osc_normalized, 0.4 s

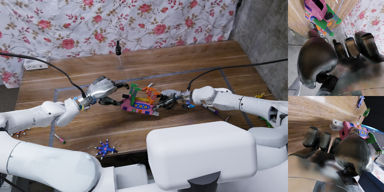R 501 -28 100, -31 91 -28, -83 -12 54, 41, tips -1 -146 240, -1 -201 242, 9 -149 145, 31 -152 139, 49 -153 126. L 489 116 237, 22 -64 -74, 64 -48 60, 61, tips -39 137 229, -38 209 227, -17 158 128, 3 162 122, 21 171 111. Camera -174 120 1060, 61 -9 -78, -15 -99 0

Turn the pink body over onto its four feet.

[-0.090, -0.040, 0.112, 0.252, 0.358, 0.006, 1.00, 0.000, 0.000, 0.000, 0.000, 0.000, 0.000, 0.000, 0.000, 0.000, 0.000, 0.000, 0.000, 0.000, 0.000, 0.000, -0.104, -0.158, 0.154, 0.049, -0.298, -0.286, -0.35, 0.000, 0.000, 0.000, 0.000, 0.000, 0.000, 0.000, 0.000, 0.000, 0.000, 0.000, 0.000, 0.000, 0.000, 0.000]
